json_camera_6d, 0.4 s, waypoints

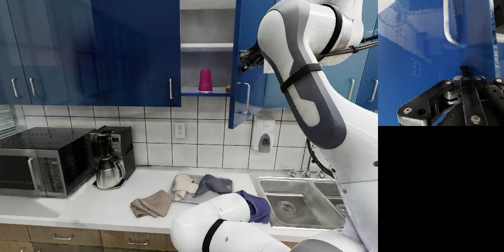R 186 -190 638, -24 23 94, -96 11 -28, 0. Camera 781, 0 -96 -29
{"arm": {"position": [0.186, -0.190, 0.638], "rotation": [0.167, 0.967, -0.191, -0.955, 0.110, -0.275], "gripper": 0.000}}

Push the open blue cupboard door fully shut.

{"arm": {"position": [0.069, -0.210, 0.743], "rotation": [0.090, 0.972, -0.218, -0.984, 0.053, -0.171], "gripper": 0.000}}
